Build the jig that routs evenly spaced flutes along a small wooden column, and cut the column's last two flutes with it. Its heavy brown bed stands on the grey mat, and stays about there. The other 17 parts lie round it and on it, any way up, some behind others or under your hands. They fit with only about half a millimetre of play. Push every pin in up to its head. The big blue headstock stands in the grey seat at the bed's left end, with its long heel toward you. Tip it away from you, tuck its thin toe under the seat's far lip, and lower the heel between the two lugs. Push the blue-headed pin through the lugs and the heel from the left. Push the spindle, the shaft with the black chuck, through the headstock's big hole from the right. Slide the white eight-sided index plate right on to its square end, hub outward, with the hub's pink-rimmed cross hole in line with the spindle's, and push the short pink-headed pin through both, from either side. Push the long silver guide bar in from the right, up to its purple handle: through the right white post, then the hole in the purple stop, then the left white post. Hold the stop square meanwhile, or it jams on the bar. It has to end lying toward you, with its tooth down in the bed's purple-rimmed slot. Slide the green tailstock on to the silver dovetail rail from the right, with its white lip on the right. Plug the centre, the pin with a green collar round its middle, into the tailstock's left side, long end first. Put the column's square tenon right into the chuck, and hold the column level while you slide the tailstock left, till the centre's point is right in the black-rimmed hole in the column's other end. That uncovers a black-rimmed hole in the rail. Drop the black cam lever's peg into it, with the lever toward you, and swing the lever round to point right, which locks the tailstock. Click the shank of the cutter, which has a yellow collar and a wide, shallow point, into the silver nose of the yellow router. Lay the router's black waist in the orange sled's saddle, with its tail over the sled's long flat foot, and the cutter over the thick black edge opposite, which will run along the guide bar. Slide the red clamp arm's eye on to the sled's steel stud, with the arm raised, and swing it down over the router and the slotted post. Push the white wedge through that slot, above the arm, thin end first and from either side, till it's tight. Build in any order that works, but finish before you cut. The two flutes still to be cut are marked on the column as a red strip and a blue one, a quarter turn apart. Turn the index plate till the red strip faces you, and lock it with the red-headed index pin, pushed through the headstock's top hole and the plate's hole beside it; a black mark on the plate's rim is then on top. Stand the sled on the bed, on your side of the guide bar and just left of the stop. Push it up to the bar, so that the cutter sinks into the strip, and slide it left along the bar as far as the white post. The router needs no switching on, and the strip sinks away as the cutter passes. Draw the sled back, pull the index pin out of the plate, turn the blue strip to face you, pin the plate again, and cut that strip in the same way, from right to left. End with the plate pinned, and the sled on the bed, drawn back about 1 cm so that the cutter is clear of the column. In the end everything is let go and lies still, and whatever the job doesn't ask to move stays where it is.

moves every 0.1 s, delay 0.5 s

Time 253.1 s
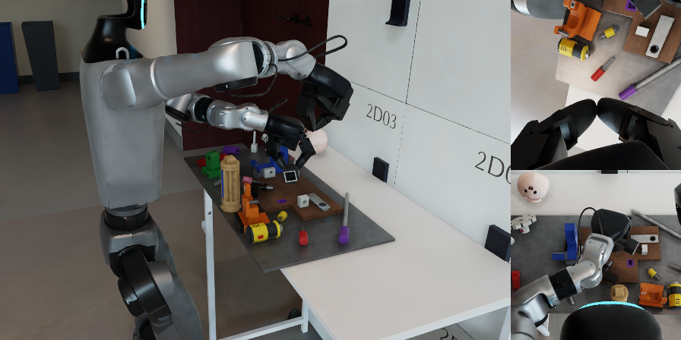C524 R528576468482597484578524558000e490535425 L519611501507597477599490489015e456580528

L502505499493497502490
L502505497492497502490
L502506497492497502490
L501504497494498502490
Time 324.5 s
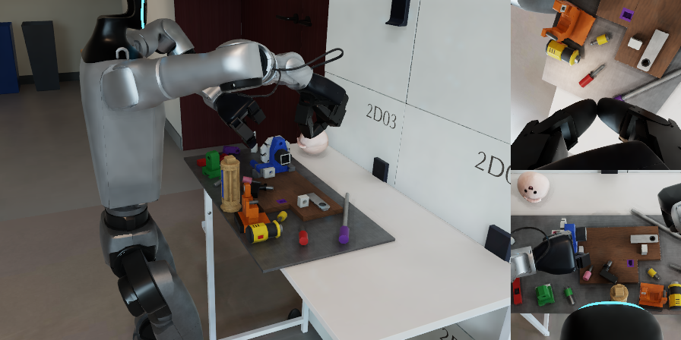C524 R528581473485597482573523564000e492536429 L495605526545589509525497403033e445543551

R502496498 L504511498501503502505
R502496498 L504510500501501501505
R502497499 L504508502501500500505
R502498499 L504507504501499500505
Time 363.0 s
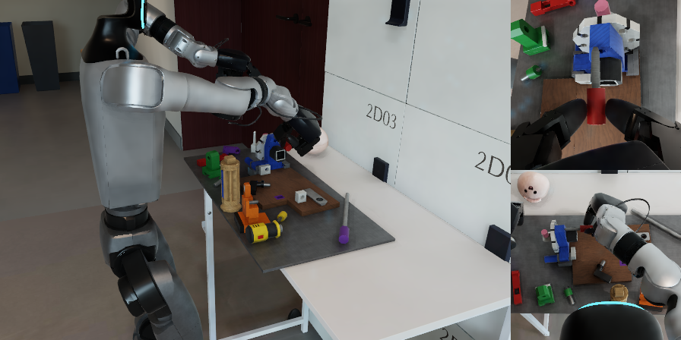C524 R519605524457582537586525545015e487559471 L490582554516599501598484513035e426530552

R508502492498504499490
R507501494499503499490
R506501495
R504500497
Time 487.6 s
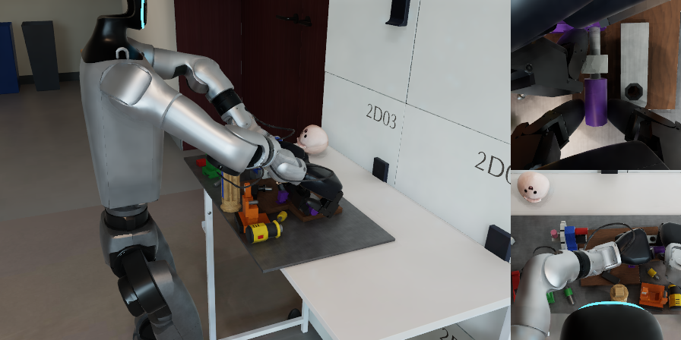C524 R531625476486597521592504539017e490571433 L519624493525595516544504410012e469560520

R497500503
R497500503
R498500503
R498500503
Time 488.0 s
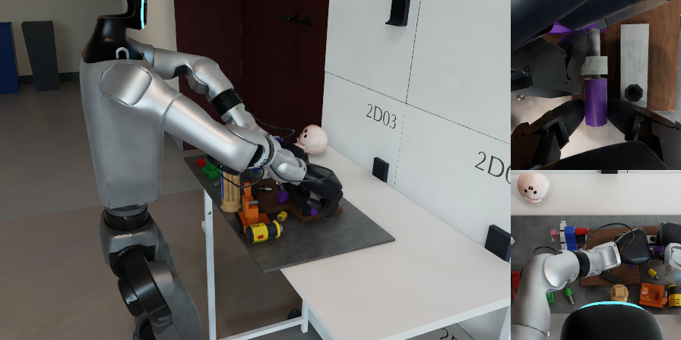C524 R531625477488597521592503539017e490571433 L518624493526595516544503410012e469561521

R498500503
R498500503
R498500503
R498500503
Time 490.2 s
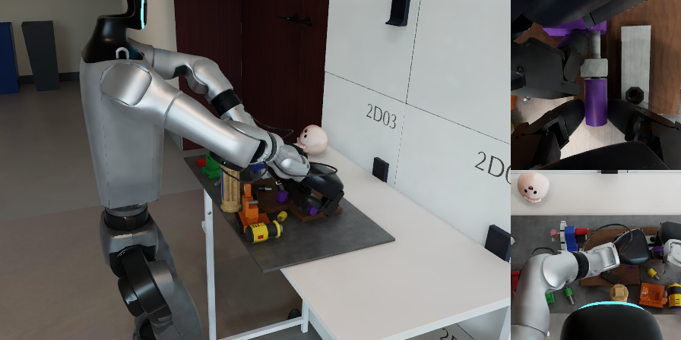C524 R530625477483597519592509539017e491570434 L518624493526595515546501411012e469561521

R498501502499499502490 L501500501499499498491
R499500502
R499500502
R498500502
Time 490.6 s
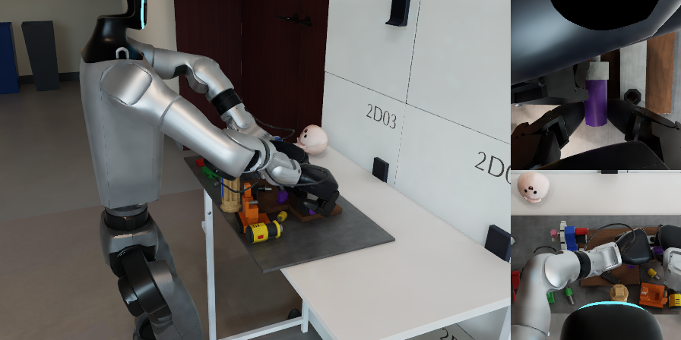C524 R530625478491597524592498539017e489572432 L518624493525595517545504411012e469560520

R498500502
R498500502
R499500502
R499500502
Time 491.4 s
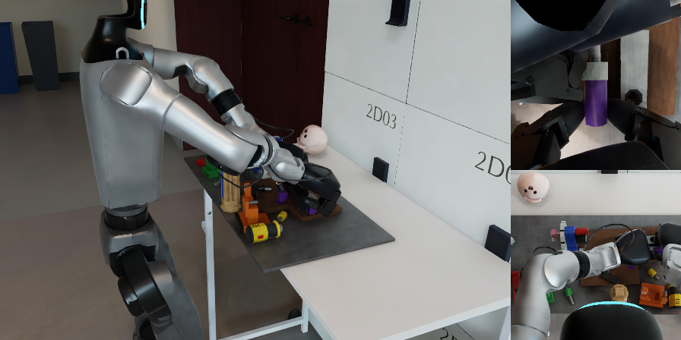C524 R530625478488597522592503540017e490571433 L518624493526595516544503410012e469561520

R499500502
R499500502
hold
R500500500 L501500501502500497491
R502500498 L501500501504500493491
R501500499 L501501501505500491491
L501501501505500490491
L501502501505500490491
L501502501505500490491
L501501501504501493491
L501501501503501497491
hold
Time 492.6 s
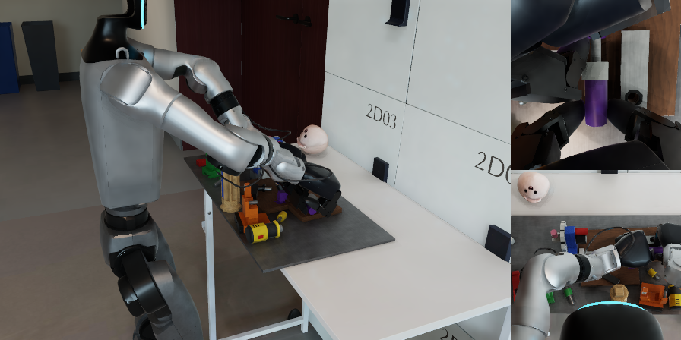C524 R530625478487597522592503540017e490571433 L518624493532593518545502411012e469561520

hold
hold
R501500500500500500518
R501500500500500500518
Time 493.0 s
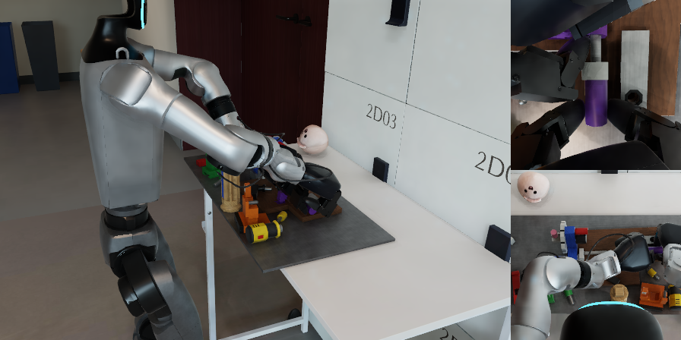C524 R530625478487597522592503540017e490571433 L519624493540589522546501411012e469562520

R501500499500500500515
R504501493498503499510
R503501493498503499508
R503501493498503499507
R503501494499503499507
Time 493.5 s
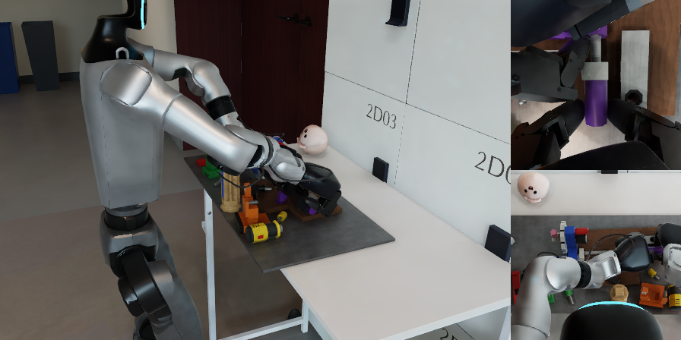C524 R529625480486596523590503543020e490571433 L519624493540589522545501411012e469562520

R503501495499502500506
R505492489499502500506
R507483483499501500506
R505471484498499501507
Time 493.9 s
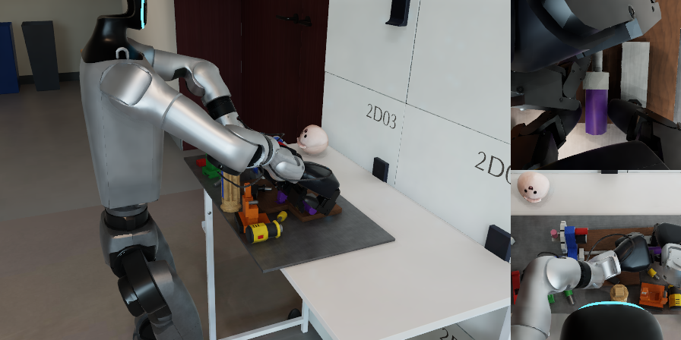C524 R529624480486596523591503542024e490571433 L519624493540589522545501411012e469562520

R500465492498496501506
R496456495494493502509
R492451495490490503508
R489448495487489503510
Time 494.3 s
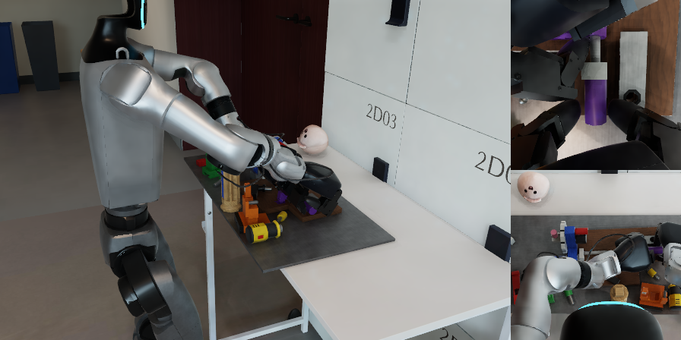C524 R531623476487597522592503540025e490569432 L519624493540589522545501411012e469562520

R488450494486489503509
R489451493485489503510
R491452492485490503509
R492455492486490503508
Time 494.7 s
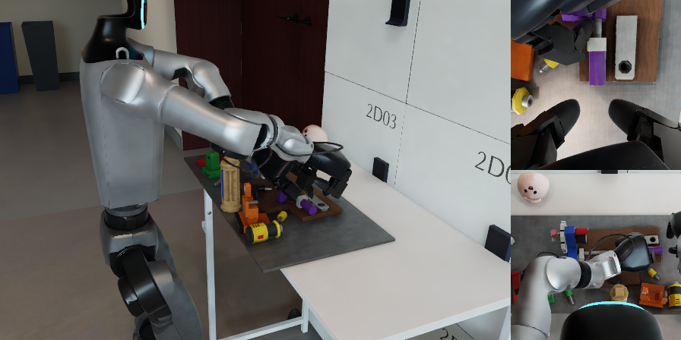C524 R533606472486598515590506544027e492558427 L519624493540589522545501411012e469562520

R492457492487490503507
R495474494491493502506
R498491497495497502506
R500501498498499501505
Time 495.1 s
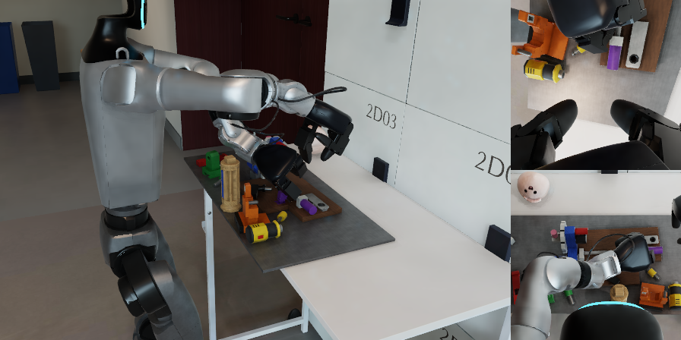C524 R530589470484599500584514552031e492545425 L519624493540589522545501411012e469562520

R502500500499500500505
R501500500499499500505
R501500500499500499505
R501499500500500499505
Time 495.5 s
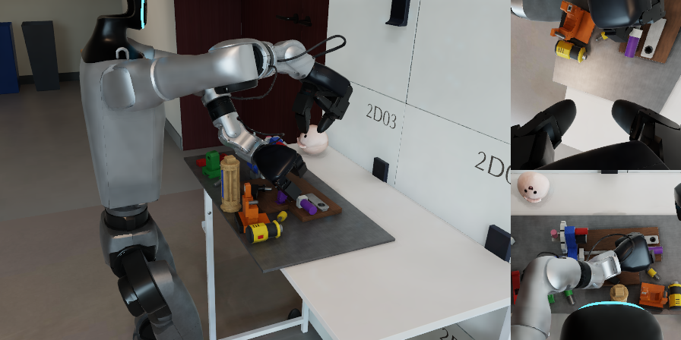C524 R527576468482597486578523557033e490535425 L519624493540589522545502411012e469562520

R501499500500500500505
R500500500500500500505
R500500500500500500505
R500500500500500500505
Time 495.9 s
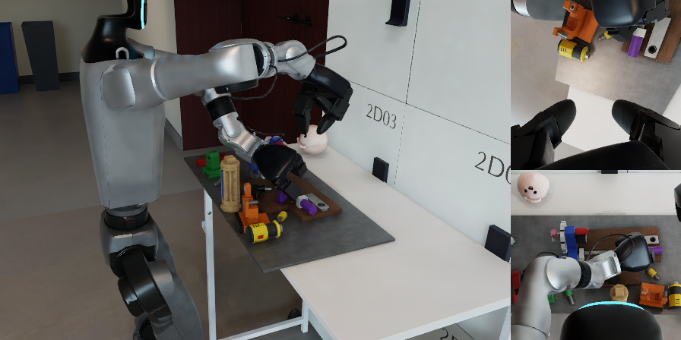C524 R528576468482597485578524558033e490535425 L519624493540589522545502411012e469562520

R500500500500500500505
R500500500500500500505
R500500500500500500505 L500501501501499499491
R500500500500500500505 L500501502501498499491
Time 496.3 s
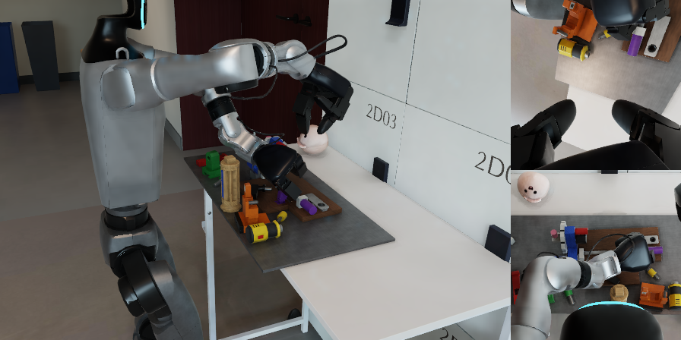C524 R528576468482597485578524557033e490535425 L519624493540589522545502411012e469562520

R500500500500500500505 L500501502501500499491
R500500500500500500505 L499502502501502500491
R500500500500500500505 L499502503501501500491
R500500500500500500505 L499502503502499500491
R500500500500500500505 L499502503502500501491
R500500501500500500505 L499502504
R500500501500500500505 L499502503
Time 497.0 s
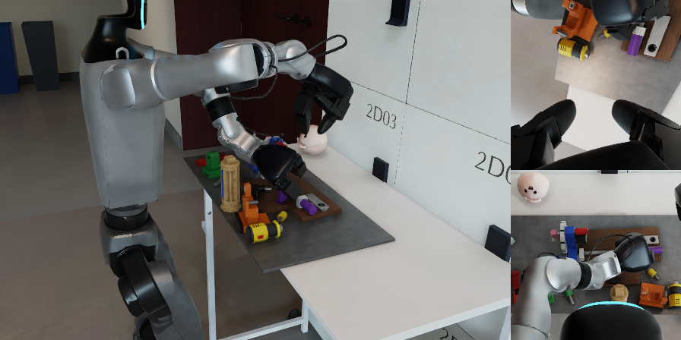C524 R528576468482597485579524557033e490535425 L519624493541589522546501411012e469562520

R500500500500500500505 L499503503e497503505
R500500500500500500505 L499502503e497504505
R500500500500500500505 L499502503
R500500500500500500505 L499502503
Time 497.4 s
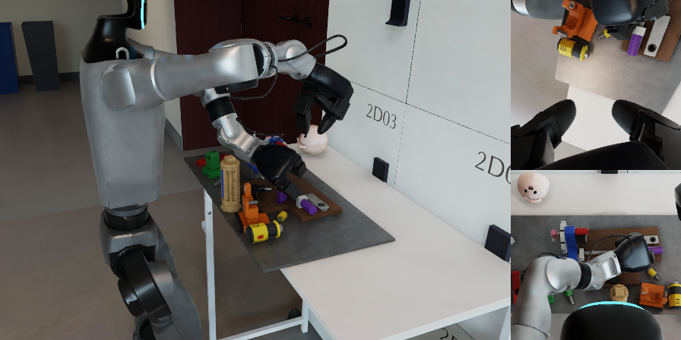C524 R528576468482597485579524557033e490535425 L519624493541588522546501411012e469563520

R500500500500500500505 L499502503
R500500500500500500505 L499502502
R500500500500500500505 L499502502
R500500500500500500505 L499502503
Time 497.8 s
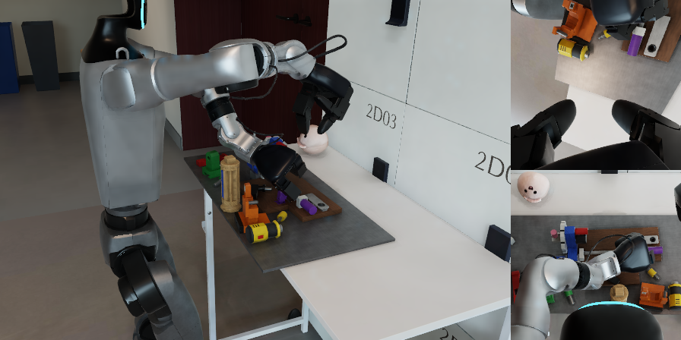C524 R528576468482597485578524557033e490535425 L519624493542588522545501411012e469563521

R500500500500500500505 L499502503
R500500500500500500505 L499502503
R500500500500500500505 L499502503
R500500500500500500505 L499502502
R500500500500500500505 L499502502
R500500500500500500505 L499502503
R500500500500500500505 L499501503
R500500500500500500505 L499500503500497500491
R500500500500500500505 L499501503502499501491
R500500500500500500505 L499501503504501502491
R500500500500500500505 L499501503502503501491
R500500500500500500505 L499501503499504500491
R500500500500500500505 L500501502496501499491
R500500500500500500505 L500501502495498498491
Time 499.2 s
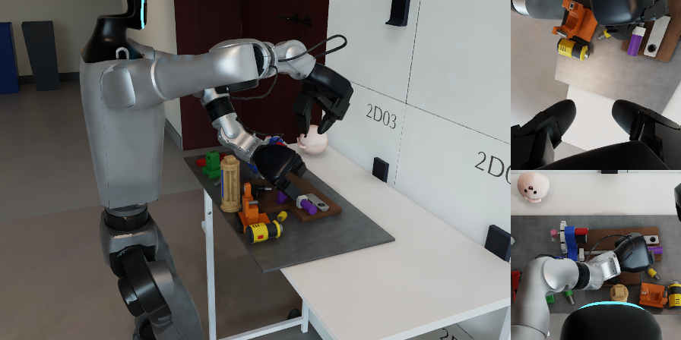C524 R528576468482597485578524557033e490535425 L519624493541588523545502411012e468563521

R500500500500500500505 L500502502499496499491
R500500500500500500505 L500502502502496501491
R500500500500500500505 L499502502503498501491
R500500500500500500505 L499503502
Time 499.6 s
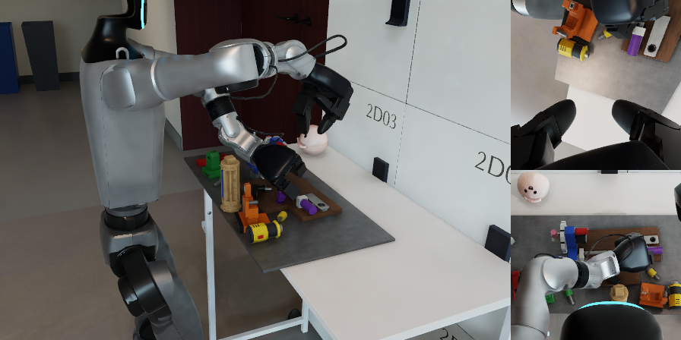C524 R528576468482597485578524557033e490535425 L519624493541588522543502410012e468563521

R500500500500500500505 L499502502
R500500500500500500505 L499502502
R500500500500500500505 L499502502
R500500500500500500505 L499502502
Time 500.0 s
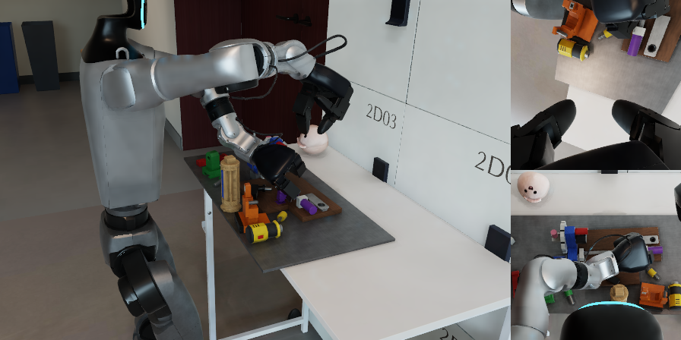C524 R528576468482597485578524557033e490535425 L519624493542588521544500410012e468563522

R500500500500500500505 L499502501
R500500500500500500505 L499502501
R500500500500500500505 L499502501
R500500500500500500505 L499502502
R500500500500500500505 L499502502
R500500500500500500505 L499502501
R500500500500500500505 L499502501
R500500500500500500505 L499502502
R500500500500500500505 L499502501
R500500500500500500505 L500501501
R500500500500500500505 L500501500
R500500500500500500505 L500501501501500501514
R500500500500500500505 L500501501501500501511
R500500500500500500505 L500501501501500501508
R500500500500500500505 L500501501501500500505
R500500500500500500505 L500501501501500500505
R500500500500500500505 L500501501501500500505
R500500500500500500505 L499500501501500500505
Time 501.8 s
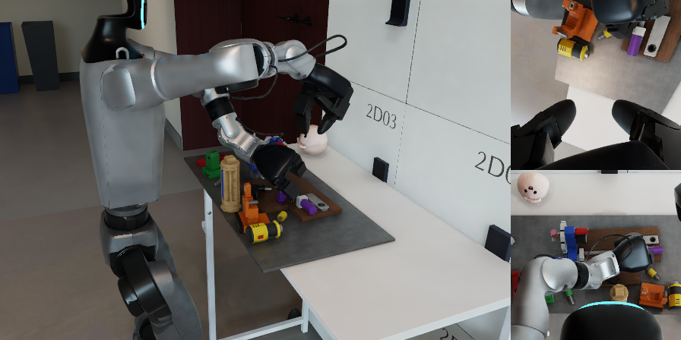C524 R528576468482597485578524557033e490535425 L519624493542588522544501410012e468563522

R500500500500500500505 L498498500501500500505
R500500500500500500505 L498498500501500500505
R500500500500500500505 L498499500500500500505
R500500500500500500505 L499499499500500500505
R500500500500500500505 L500498499500500500505
R500500500500500500505 L500499499
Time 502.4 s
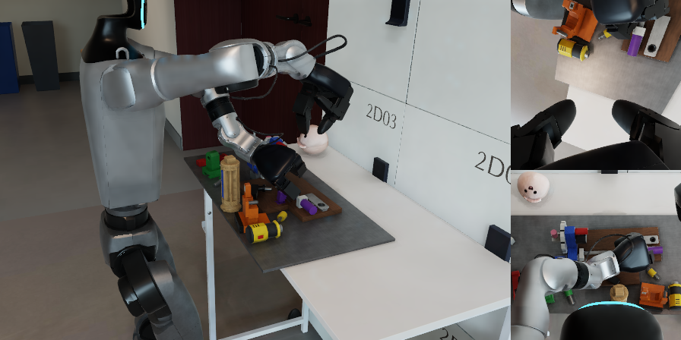C524 R528576468482597485578524557033e490535425 L519624493542588522544501410013e468563521

R500500500500500500505 L500499498
R500500500500500500505 L500498498
R500500500500500500505 L500499498
R500500500500500500505 L500499499
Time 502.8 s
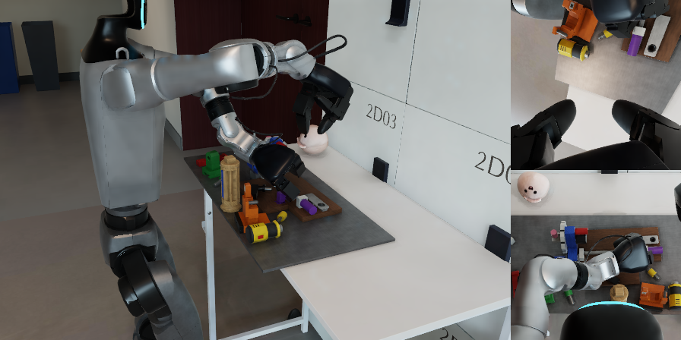C524 R528576468482597485578524557033e490535425 L518624494541588523545502411014e468563522

R500500500500500500505 L501498499
R500500500500500500505
R500500500500500500505
R500500500500500500505
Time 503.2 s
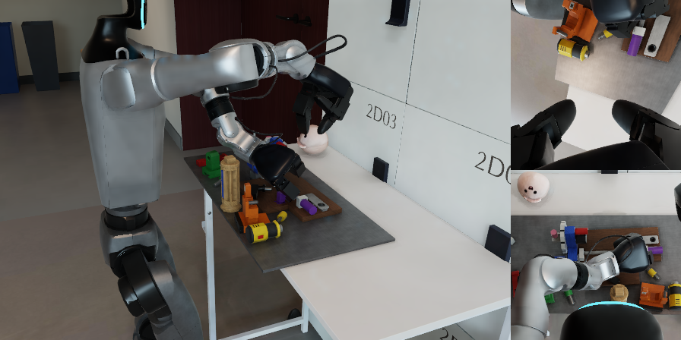C524 R528576468482597485578524557033e490535425 L518624494541588524545503411015e468563522

R500500500500500500505 L501498500500501499512
R500500500500500500505 L501498499500501499511
R500500500500500500505 L500488500499500500510
R500500500500500500505 L498479502500500500508
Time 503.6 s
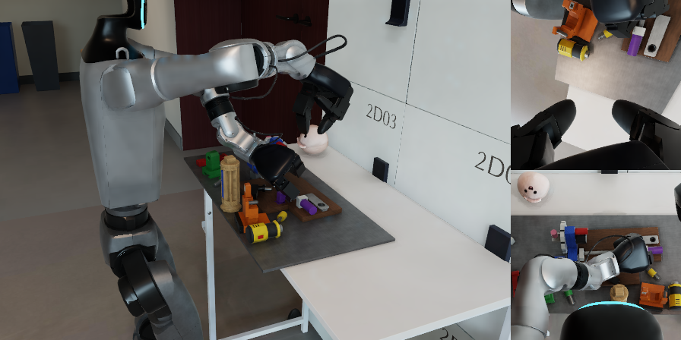C524 R528576468482597485578524557033e490535425 L518624494540588524546503411015e468563522

R500500500500500500505 L496471502499500499506
R500500500500500500505 L495471500499500499505
R500500500500500500505 L497481498499500499505
R500500500500500500505 L498491496499501500505
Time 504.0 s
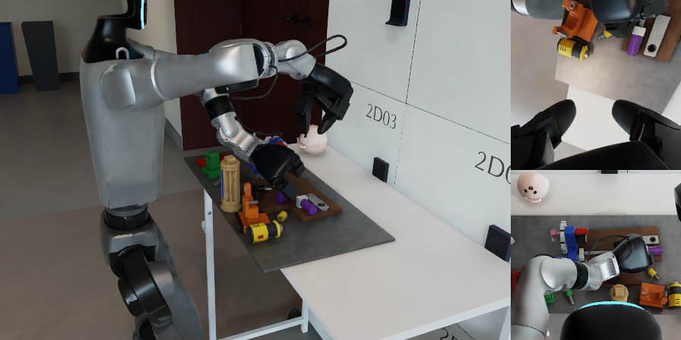C524 R528576468482597485578524557033e490535425 L518624494540589523545503411019e468562522

R500500500500500500505 L501497497499500499505
R500500500500500500505 L502497499499500499505
R500500500500500500505 L502497499
R500500500500500500505 L502497499
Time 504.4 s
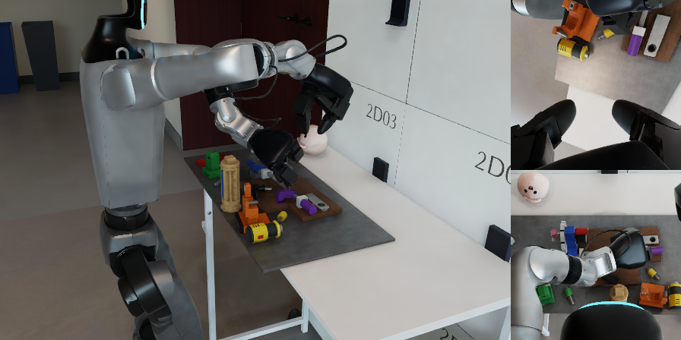C524 R528576468482597485578524557033e490535425 L517616496540588524545504411021e469555526

R500500500500500500505 L502497498
R500500500500500500505 L501498499
R500500500500500500505
R500500500500500500505
R500500500500500500505
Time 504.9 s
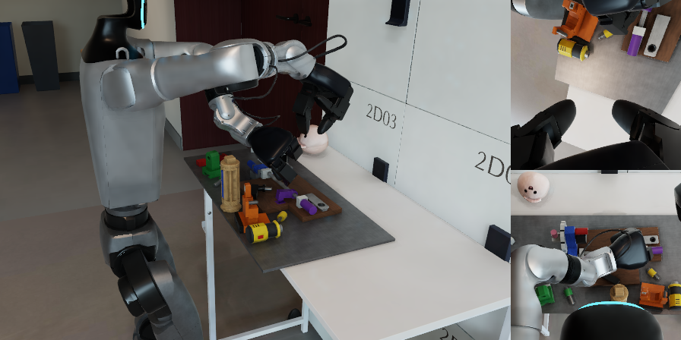C524 R528576468482597485578524557033e490535425 L516615495540589524545503411022e469553526

R500500500500500500505
R500500500500500500505 L499503498498500506486
R500500500500500500505 L497506495496500511486
R500500500500500500505 L498508496496500510480
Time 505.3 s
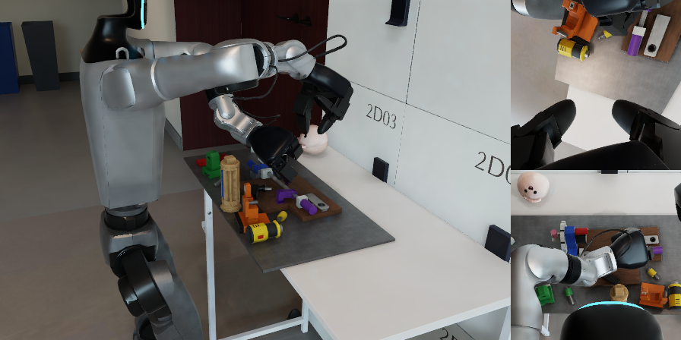C524 R528576468482597485578524557033e490535425 L516614495540589523545503411022e469553526

R500500500500500500505 L499507498498500505485
R500500500500500500505 L499508499500500502493
R500500500500500500505 L498510499
R500500500500500500505 L498511500
